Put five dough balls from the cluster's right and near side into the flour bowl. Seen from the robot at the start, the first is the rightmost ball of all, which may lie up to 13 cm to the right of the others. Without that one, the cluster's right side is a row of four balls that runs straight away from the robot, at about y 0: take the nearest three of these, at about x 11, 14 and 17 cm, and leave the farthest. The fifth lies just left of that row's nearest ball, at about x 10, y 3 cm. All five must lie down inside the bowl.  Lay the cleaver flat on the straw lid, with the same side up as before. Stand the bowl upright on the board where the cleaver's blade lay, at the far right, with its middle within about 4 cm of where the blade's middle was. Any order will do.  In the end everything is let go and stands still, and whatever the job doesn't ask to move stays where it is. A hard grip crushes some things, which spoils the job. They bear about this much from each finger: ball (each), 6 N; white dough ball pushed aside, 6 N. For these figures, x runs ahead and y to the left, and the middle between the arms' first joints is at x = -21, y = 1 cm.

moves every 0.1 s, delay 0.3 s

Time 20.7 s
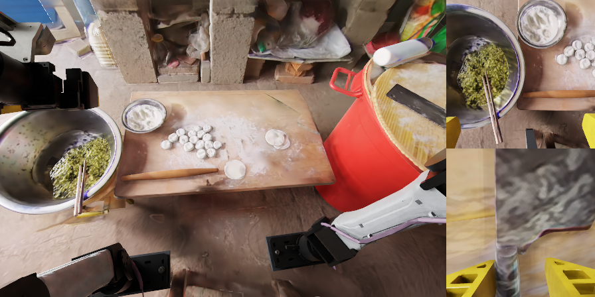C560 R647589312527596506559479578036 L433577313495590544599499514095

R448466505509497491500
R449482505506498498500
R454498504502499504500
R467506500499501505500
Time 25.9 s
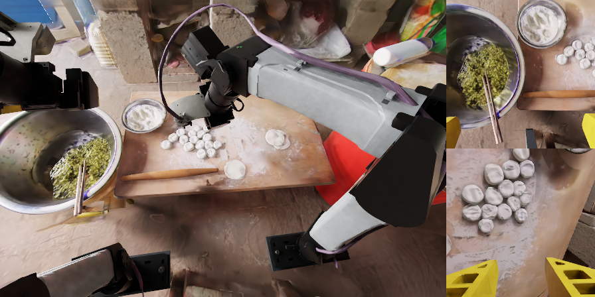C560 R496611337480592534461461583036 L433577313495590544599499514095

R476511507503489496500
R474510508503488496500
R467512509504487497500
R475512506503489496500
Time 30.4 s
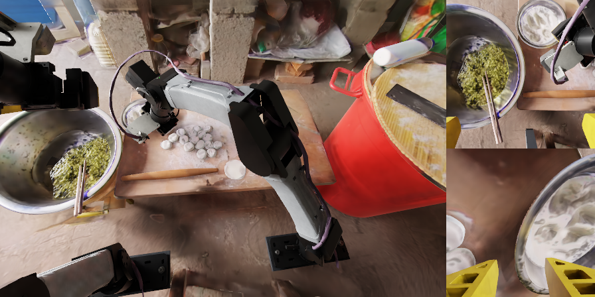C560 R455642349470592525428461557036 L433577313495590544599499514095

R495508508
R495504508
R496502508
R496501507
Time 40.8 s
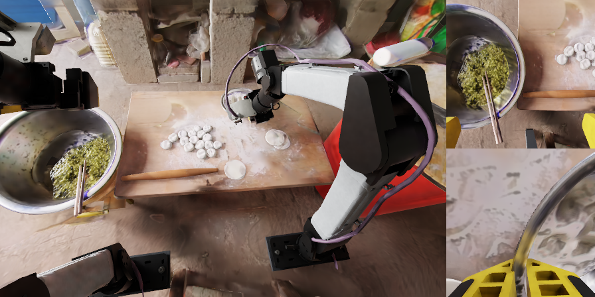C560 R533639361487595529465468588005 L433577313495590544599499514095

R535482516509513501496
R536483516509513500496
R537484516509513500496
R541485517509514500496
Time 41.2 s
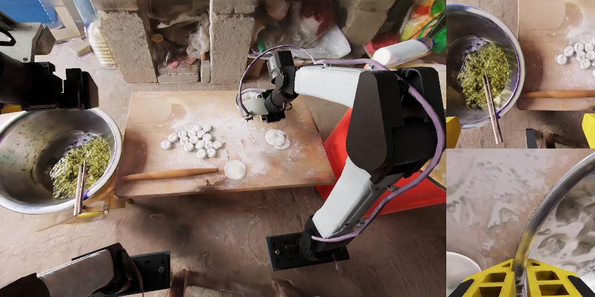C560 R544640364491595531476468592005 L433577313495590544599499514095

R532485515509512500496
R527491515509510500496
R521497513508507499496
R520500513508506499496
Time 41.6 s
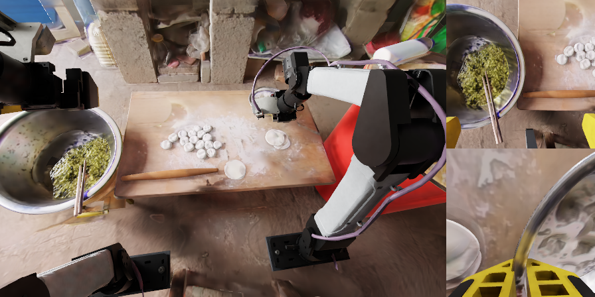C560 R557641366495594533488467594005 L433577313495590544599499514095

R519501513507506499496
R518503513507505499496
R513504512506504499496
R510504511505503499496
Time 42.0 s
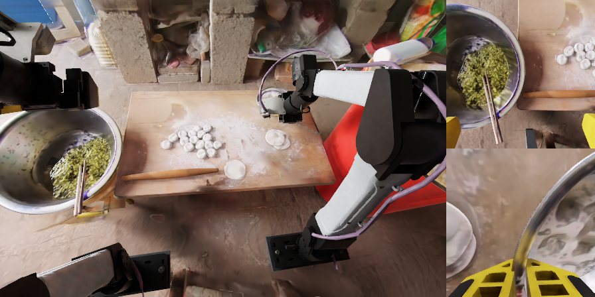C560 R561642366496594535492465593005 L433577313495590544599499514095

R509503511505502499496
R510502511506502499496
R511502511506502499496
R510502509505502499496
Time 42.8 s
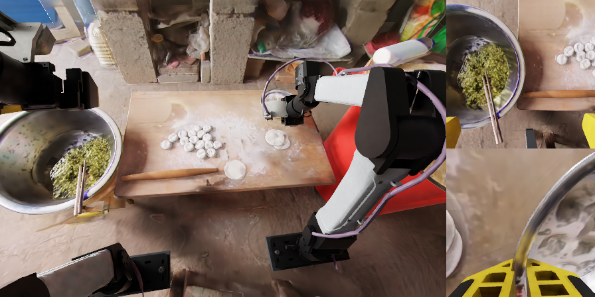C560 R564647368497593537495463593005 L433577313495590544599499514095

R507500504
R506500504
R505500502
R503499501
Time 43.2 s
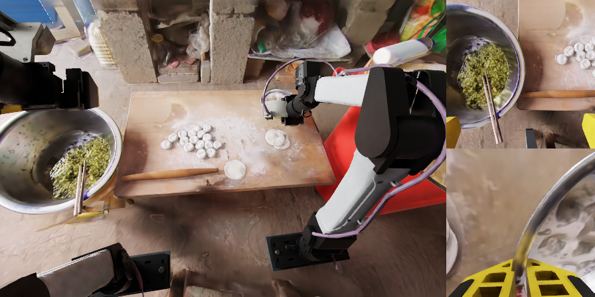C560 R564647369497592538495462592005 L433577313495590544599499514095

R502499500
hold
hold
R501499500500500500540
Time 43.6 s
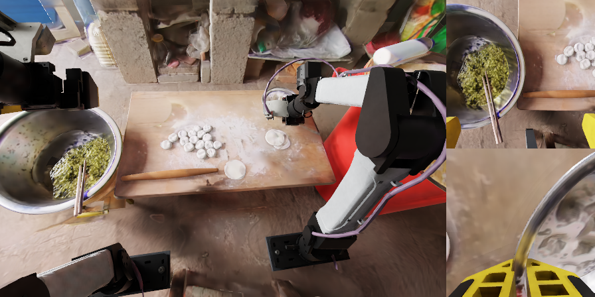C560 R565647370498592540496460592005 L433577313495590544599499514095

R500500500500500500540
R500500499499500500534
R498500498499499500509
R498500498499499501505
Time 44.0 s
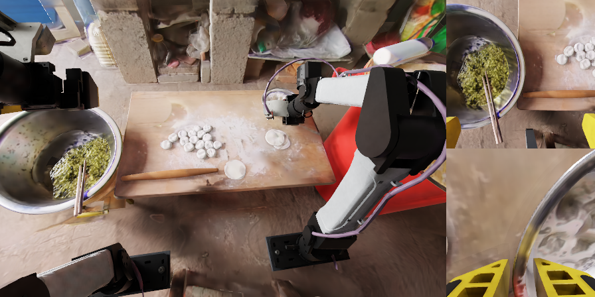C560 R566647370499591540496459591031 L433577313495590544599499514095

R498500498
R498500498
R498500498
R498486497
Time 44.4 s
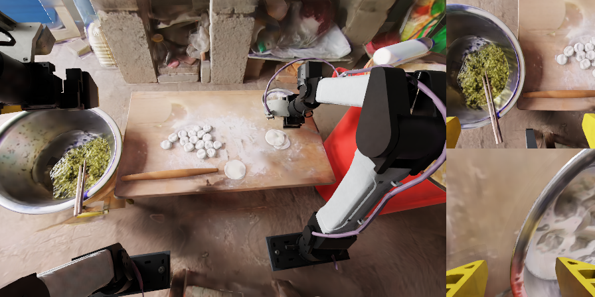C560 R566647370499591541496459591052 L433577313495590544599499514095

R498472495
R492458492
R485445492503500500500
R473454489502499500500
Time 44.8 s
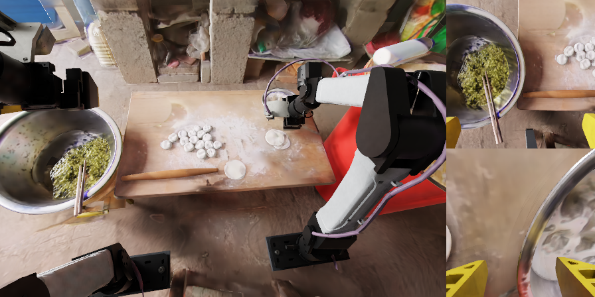C560 R566647369499592538496462592052 L433577313495590544599499514095

R463472485499498500500
R459489480495499499500
R461498479492499499486
R463498480490499498486
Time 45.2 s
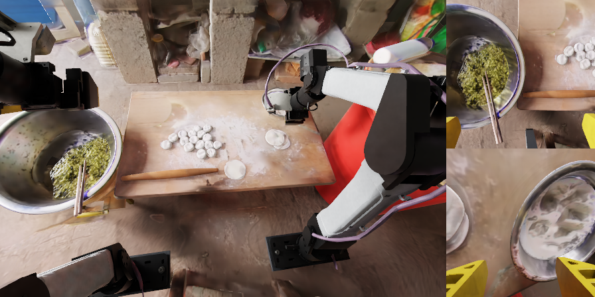C560 R562635366498592539494461592052 L433577313495590544599499514095

R464498482490498498492
R463501483489498497500
R463508480487498497500
R464510478486498496500
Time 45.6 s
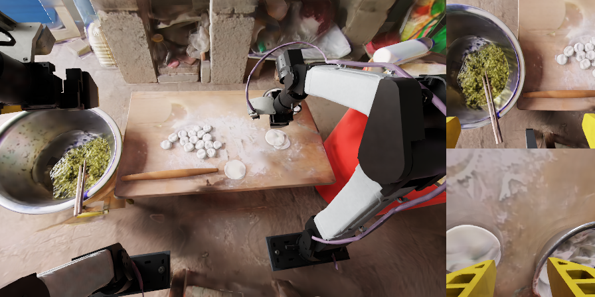C560 R548635359497595530487470594039 L433577313495590544599499514095

R464509477486497496500
R464507477486497497500
R464507477486497497500
R463508477487498497500
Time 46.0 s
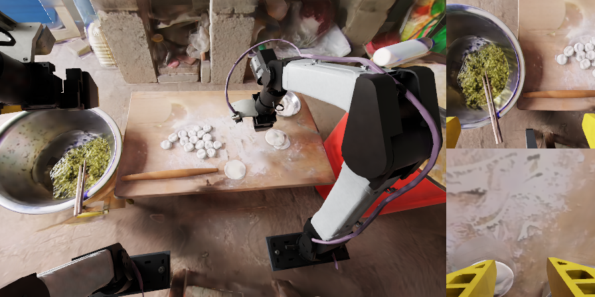C560 R534637354497598519480481596039 L433577313495590544599499514095

R464509476489499498500
R467509477490500498500
R475507481492501499500
R479506486494502499500
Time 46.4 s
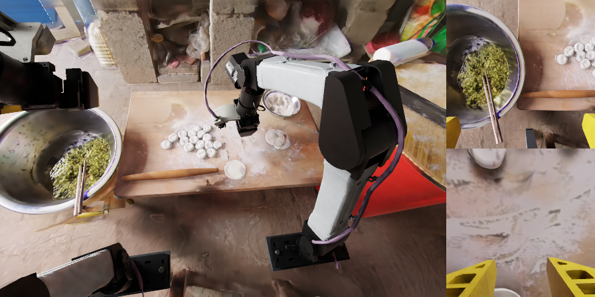C560 R522640349499600508474492596039 L433577313495590544599499514095

R483505488496502499500
R484504490497502500500
R485504491497502500500
R487504493497502500500
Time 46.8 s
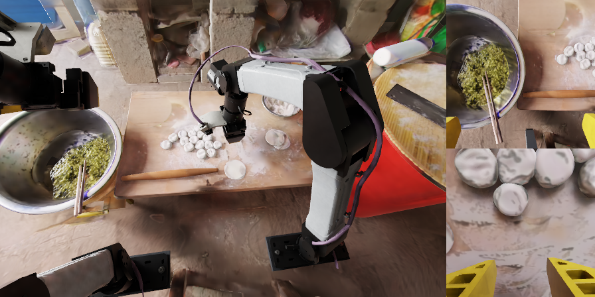C560 R514642344501600502472499596039 L433577313495590544599499514095

R488503494
R489503493
R489503492
R489503493
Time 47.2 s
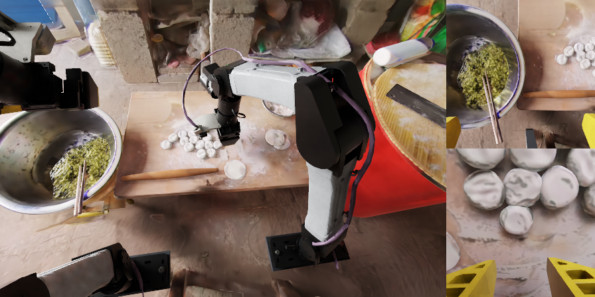C560 R510643342501600500472500596039 L433577313495590544599499514095

R492503495
R494502497
R495501498
R495500498
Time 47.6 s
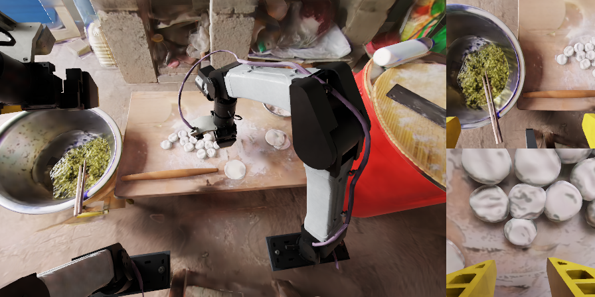C560 R508644340501600500472501596039 L433577313495590544599499514095

R496500498
R496500498
R496501497
R498501497
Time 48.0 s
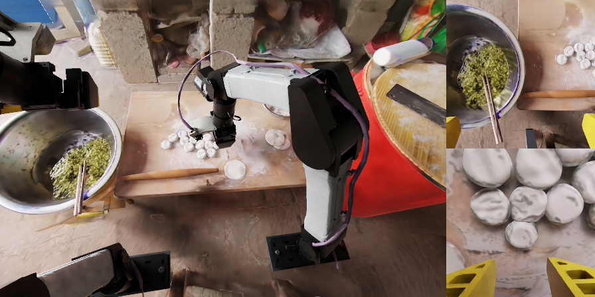C560 R507644340501600500473501596039 L433577313495590544599499514095

R500500498
hold
hold
hold
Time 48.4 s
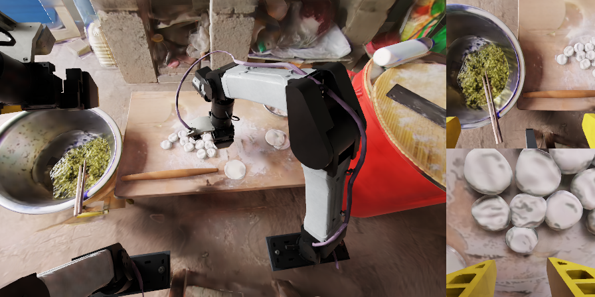C560 R506645340501600499473501596039 L433577313495590544599499514095

hold
R500508500
R500513500
R500517499
R501519498
R501515498
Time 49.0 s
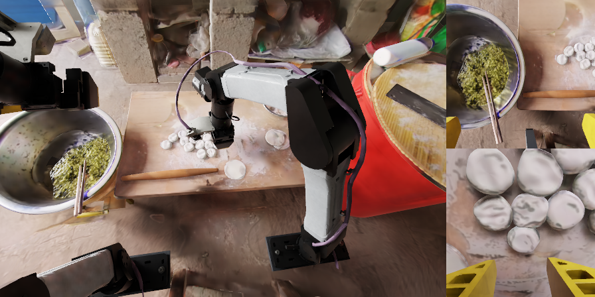C560 R506645339501600498473502596039 L433577313495590544599499514095

R500513500
R499512500
R500513499
R501514498
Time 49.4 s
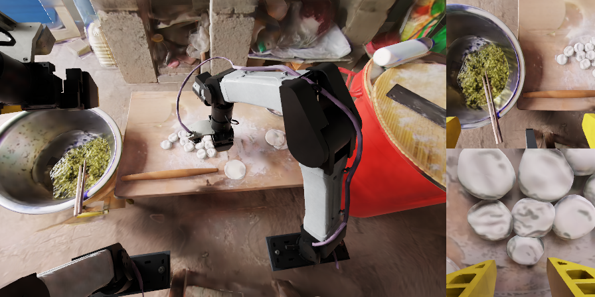C560 R506649339501600498473502596039 L433577313495590544599499514095

R501514498
R501511498
R501508499
R501506498
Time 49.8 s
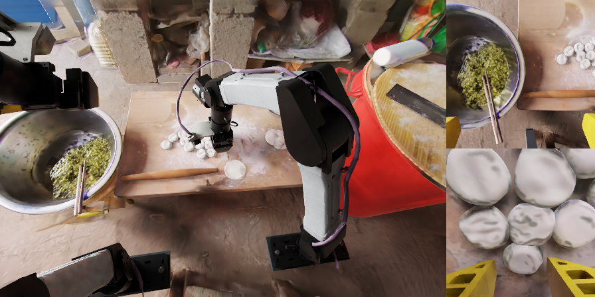C560 R506651339501600498474502596039 L433577313495590544599499514095

R501505498
R501505498
R501505498
R501504498
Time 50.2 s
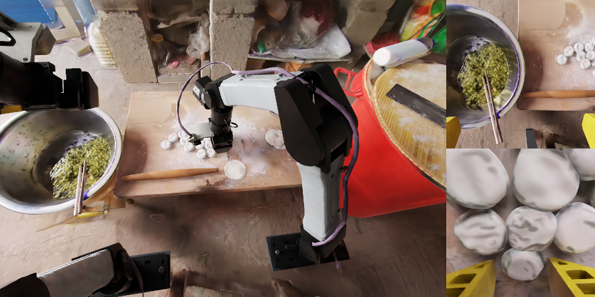C560 R506652340501600499474502596039 L433577313495590544599499514095

R500503499
hold
hold
R500502499500499500485
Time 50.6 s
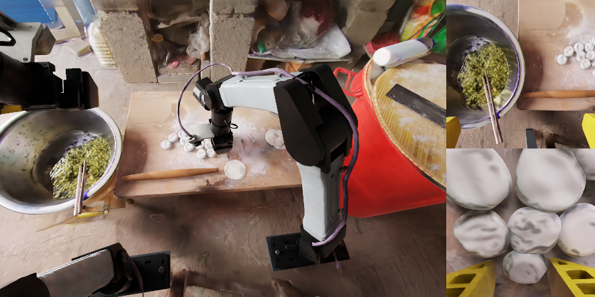C560 R506653339501600498474502596039 L433577313495590544599499514095

R500502499500499500485
R501502498500499500492
R502501497
R502501497
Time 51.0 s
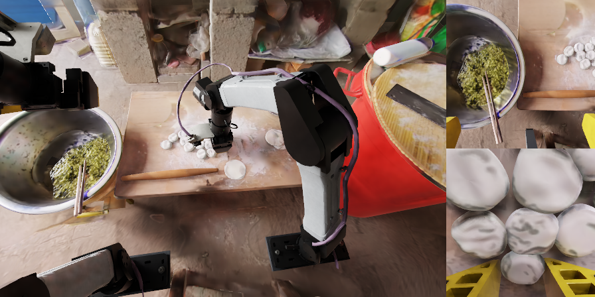C560 R506653340500600499474501596028 L433577313495590544599499514095

R501501497
R502495497
R502488497
R501477497
R501466497
R500466499
R498470502
R498475502
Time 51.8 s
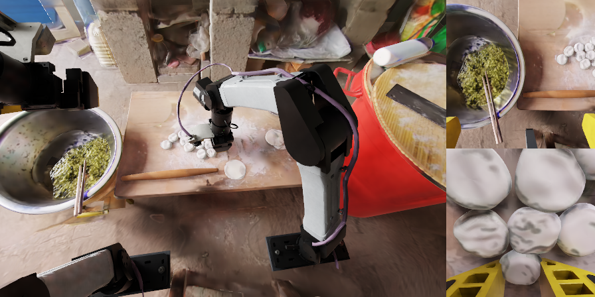C560 R507653339502600498474503596024 L433577313495590544599499514095

R498479502
R497480503503499502500
R496480504503499502500
R496482505503500502500
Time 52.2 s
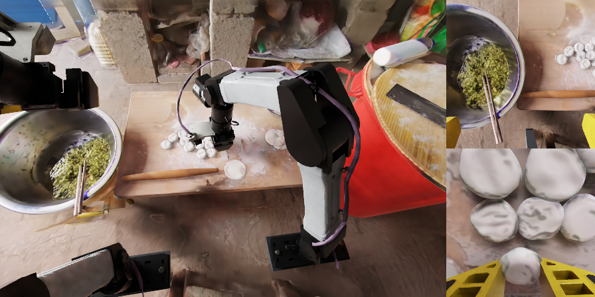C560 R507650338503600496474505596024 L433577313495590544599499514095

R497487504502500502500
R500495501
hold
R501502500
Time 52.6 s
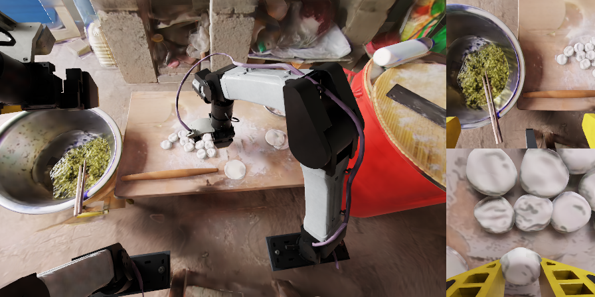C560 R506645339501600498473502596024 L433577313495590544599499514095

R500502500
R500502501
R500502501
R500502501
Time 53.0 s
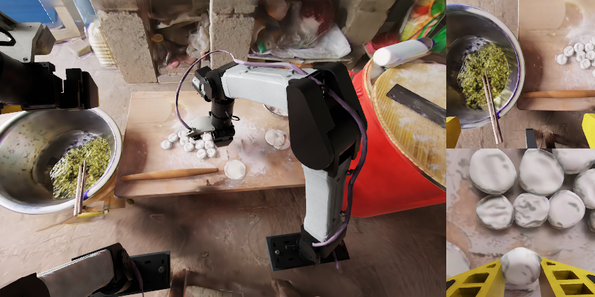C560 R506644339501600498473502596024 L433577313495590544599499514095

R500502501
R500502501
R500502501
R500502501
R500502500
R500502500
R500503500
R500502500
R500502500
R500502500
R509497507501506500500
R518492515501512500500
R527486522501519501500
R534481527502524501500
R527484519501520501500
R527484516501520501500
R528482517501522501500
R521484513501518501500
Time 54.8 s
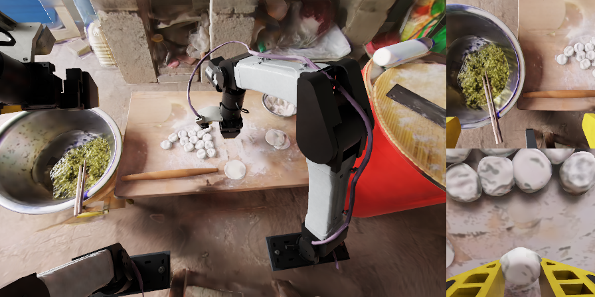C560 R514641347499600500489500599024 L433577313495590544599499514095

R525484517501521501500
R529486518501524501500
R522489513500519501500
R526493516500521501500
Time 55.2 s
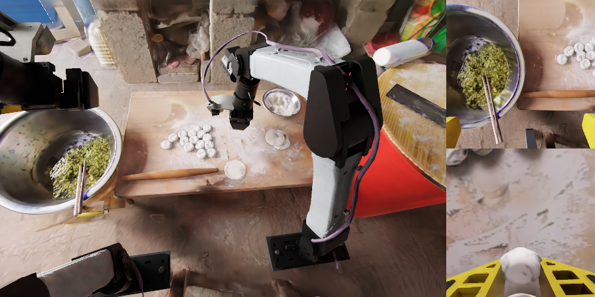C560 R522638353498600501508499600024 L433577313495590544599499514095

R528497517499523501500
R532499521499526501500
R536501524500529501500
R537501524500530501500
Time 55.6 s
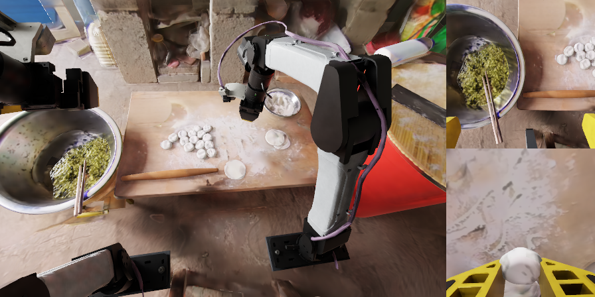C560 R530634359497600504527497596024 L433577313495590544599499514095

R535501524500530501500
R534500524500530501500
R534500524500530501500
R535502523500530501500
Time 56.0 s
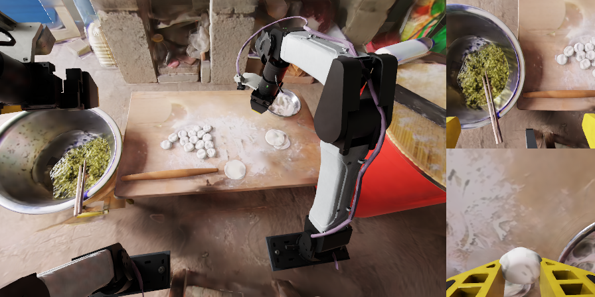C560 R541634368497600506552497585024 L433577313495590544599499514095

R535503523500530502500
R524503514499522501500
R519511511498517501500
R515516508498513500500
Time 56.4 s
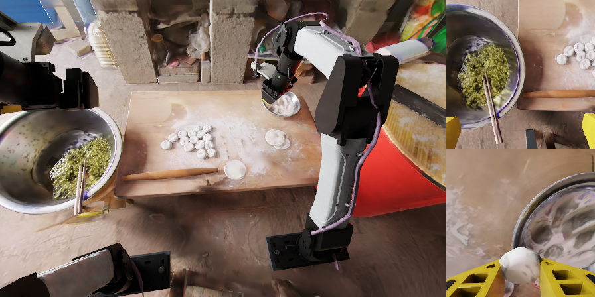C560 R552633378497600509574496567024 L433577313495590544599499514095

R514519509499512500500
R511517507500510500500
R511514508501508500500
R509512508502505500500
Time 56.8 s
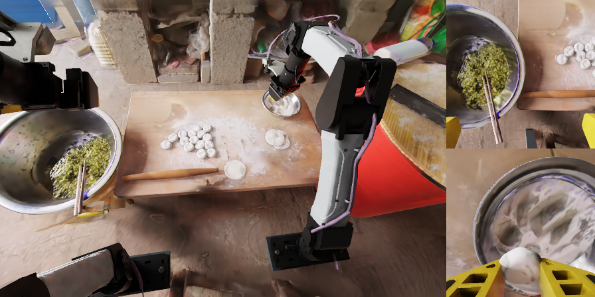C560 R559636382498600508584498554024 L433577313495590544599499514095

R506514506501504500500
R505515504
R504516503
R505517502
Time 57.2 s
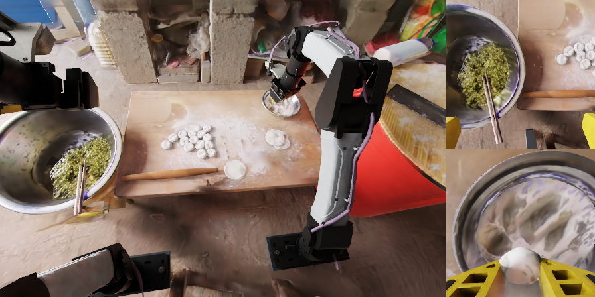C560 R561640383498600509587498550024 L433577313495590544599499514095

R505518501
R505516500
R505513499
R504509499
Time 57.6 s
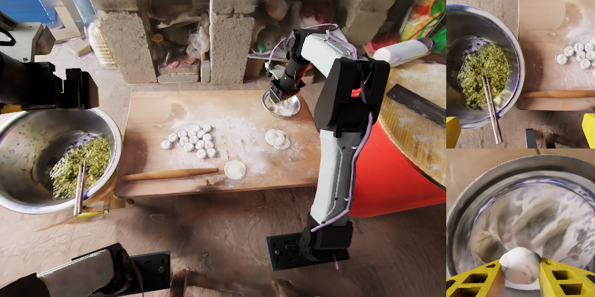C560 R561642384498600509587498550024 L433577313495590544599499514095

R503508499
R503507499
R503507499
R503507498
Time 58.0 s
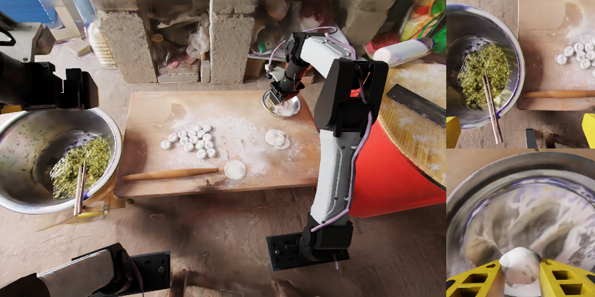C560 R562644385498600509587498549024 L433577313495590544599499514095

R502506499
R501503499
hold
hold
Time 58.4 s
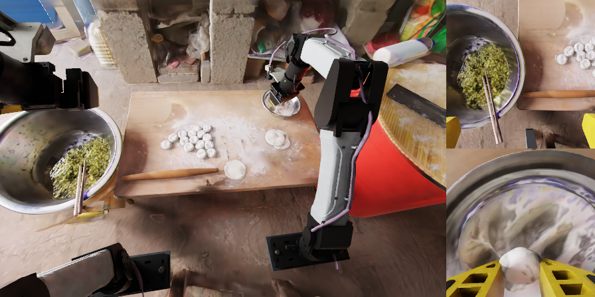C560 R562645385498600509588498548024 L433577313495590544599499514095

hold
hold
hold
R500499500500499500509
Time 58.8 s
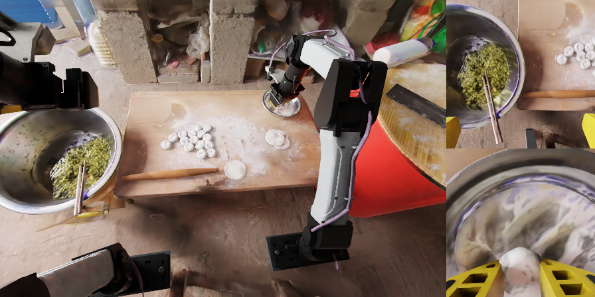C560 R563646385498600509588498547024 L433577313495590544599499514095

R500499500500500500509
R500499500500500500505
hold
hold
hold
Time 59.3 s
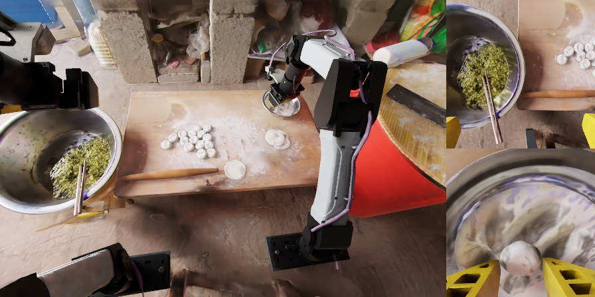C560 R563646385498600509588498547032 L433577313495590544599499514095

R500482500
R500466500
R489457491500497499500
R479457481499494499500
R471472467497492499500
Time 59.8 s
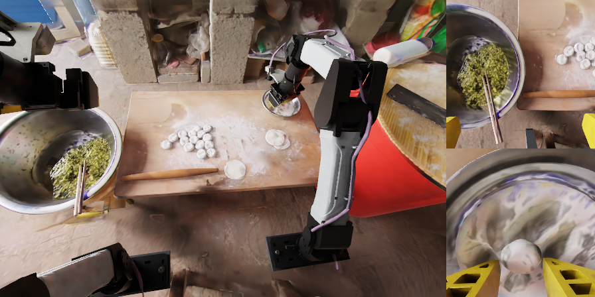C560 R563644384498600508588498547032 L433577313495590544599499514095

R463477464498490499500
R462482466500490499500
R464486472503490499506
R466490475504491499506
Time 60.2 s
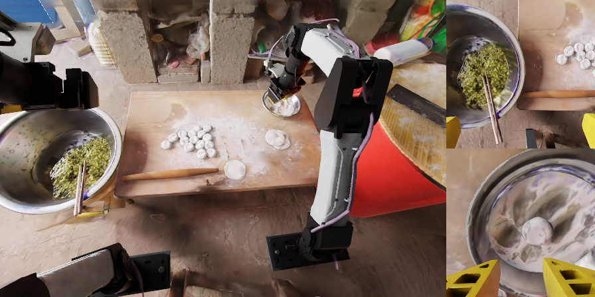C560 R558637379498600505586499551032 L433577313495590544599499514095

R467490477504491500500
R466490479505491500500
R466491478505491500500
R466492477504491500500
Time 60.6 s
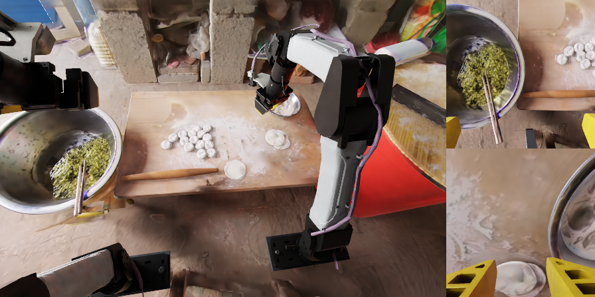C560 R546638367498600500579502561038 L433577313495590544599499514095

R466492477504490500500
R466493477504490500500
R466493476504490501500
R466493476503490501500
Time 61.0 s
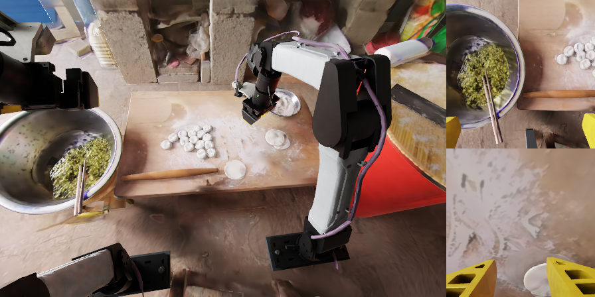C560 R535639357499600498572502569038 L433577313495590544599499514095

R466494476503491501500
R466494476503491501500
R466496474503492501500
R467496476503493501500
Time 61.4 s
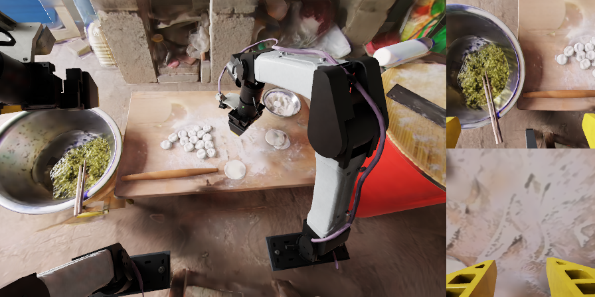C560 R524641348500600497563503577038 L433577313495590544599499514095

R471496479503495501500
R477494485504497502500
R482495488504499502500
R485495490504500502500
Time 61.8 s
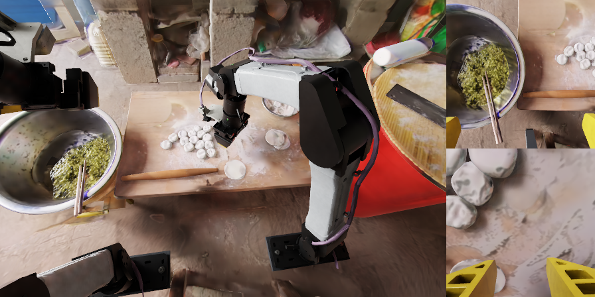C560 R513644339502600495555503584038 L433577313495590544599499514095

R485493492504500502500
R486492493504500502500
R488492494503500502500
R490493495503500502500
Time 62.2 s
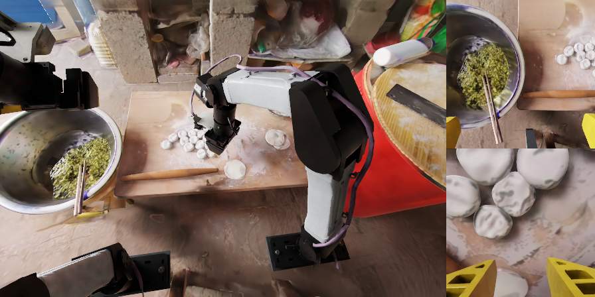C560 R508646334502600495553503585038 L433577313495590544599499514095

R491494495503500502500
R491494494503500502500
R491494494
R493493497
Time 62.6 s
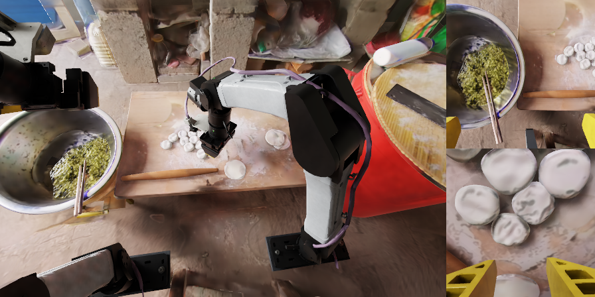C560 R505646332501600496553503585038 L433577313495590544599499514095

R495492499503500501500
R497491500
R497491500
R497491499
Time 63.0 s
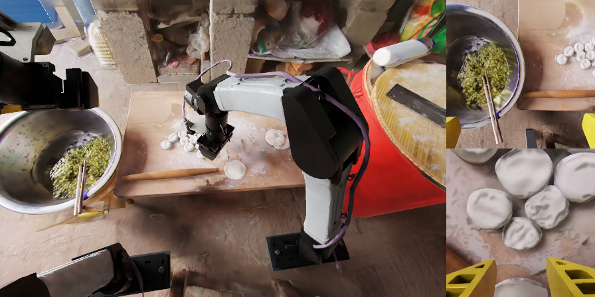C560 R503647330501600496553502585038 L433577313495590544599499514095

R497491499
R497491500
R499492501
R500495501
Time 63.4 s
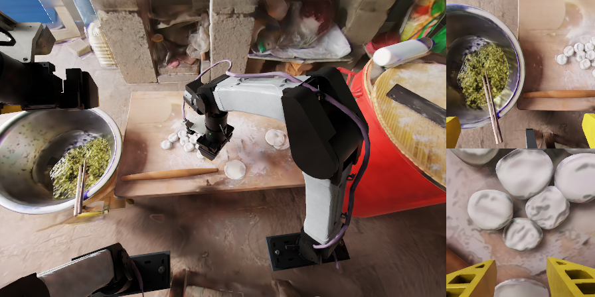C560 R503647330501600497553502585038 L433577313495590544599499514095

hold
hold
hold
hold
